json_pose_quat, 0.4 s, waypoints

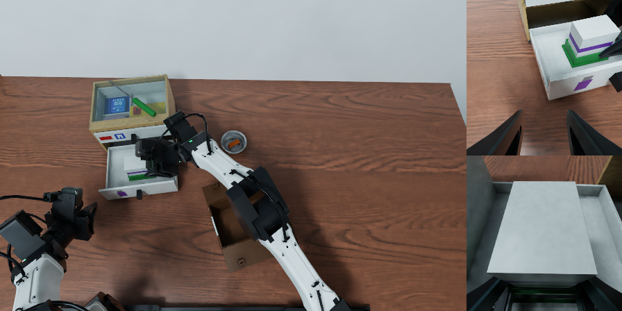R 409 232 39, -11 82 -56, 99 16 4, 52. L 265 357 101, 80 -11 -59, -12 -99 1, 39. Camera 18 -35 879, 46 1 -89, 2 -100 -1
{"right": {"position": [0.409, 0.232, 0.039], "rotation": [0.346, -0.564, -0.680, -0.315], "gripper": 0.052}, "left": {"position": [0.265, 0.357, 0.101], "rotation": [0.032, 0.890, -0.054, 0.452], "gripper": 0.039}}

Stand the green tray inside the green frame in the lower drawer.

{"right": {"position": [0.408, 0.233, 0.036], "rotation": [0.368, -0.572, -0.665, -0.308], "gripper": 0.011}, "left": {"rotation": [0.033, 0.890, -0.054, 0.452], "gripper": 0.040}}
